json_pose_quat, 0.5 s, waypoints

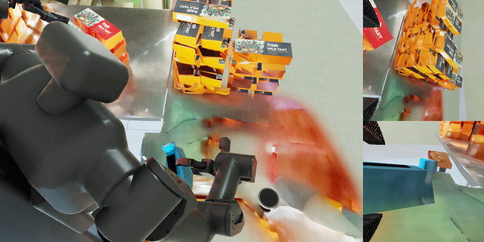R 272 -40 63, -41 76 -50, 41 -34 -85, 105. L 269 541 489, 71 -41 -57, -51 -86 -2, 105. Camera -30 -362 1115, 37 39 -85, 73 -68 0
{"right": {"position": [0.272, -0.040, 0.063], "rotation": [0.493, -0.816, -0.293, 0.072], "gripper": 0.105}, "left": {"position": [0.269, 0.541, 0.489], "rotation": [0.112, 0.854, -0.239, 0.448], "gripper": 0.105}}

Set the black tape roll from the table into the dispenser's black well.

{"right": {"position": [0.294, -0.065, 0.060], "rotation": [0.483, -0.822, -0.293, 0.073]}}
